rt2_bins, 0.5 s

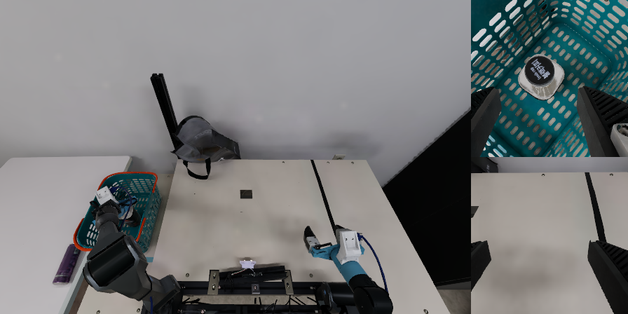R 184 -264 315, 88 8 -47, 7 -100 -4, 95. L 302 552 215, 42 36 -83, 66 -75 0, 71. Camera -61 52 1014, 64 0 -77, 0 -100 0

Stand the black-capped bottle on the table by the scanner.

0 128 128 128 128 128 128 0 142 142 99 128 128 128 68
